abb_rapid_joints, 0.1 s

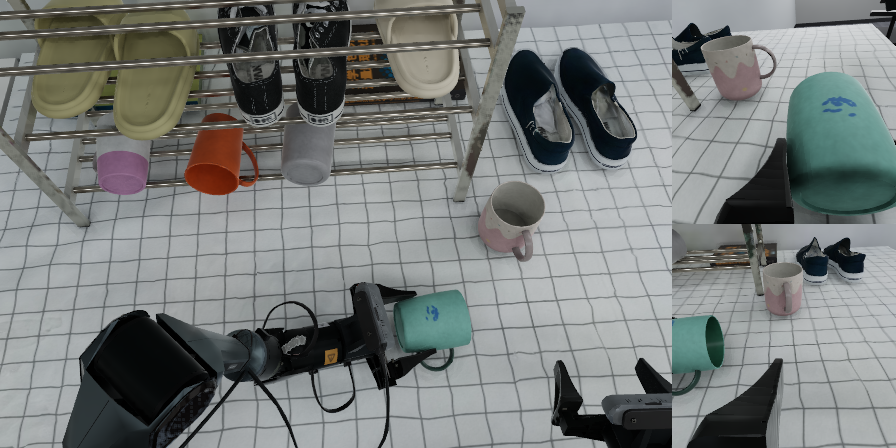R joints 0 2 1 -2 25 4, 170 -299 122, 92 1 -39, 0 -100 -1, 100. L joints -44 117 -41 37 -57 -6, 254 -81 62, 27 -91 -32, -96 -24 -13, 77. Camera 8 31 837, 47 0 -88, -2 -100 -1
T_ROB_R: MoveAbsJ [0.1,1.8,1.1,-2.3,25.4,3.8], vmax, fine, tool0;
T_ROB_R: g_MoveTo 99.8;
T_ROB_L: MoveAbsJ [-44.1,117.3,-40.9,36.6,-56.7,-5.9], vmax, fine, tool0;
T_ROB_L: g_MoveTo 77.3;

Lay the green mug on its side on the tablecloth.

T_ROB_L: MoveAbsJ [-40.1,119.2,-41.9,52.8,-60.9,-12.7], vmax, fine, tool0;
T_ROB_L: g_MoveTo 36.9;
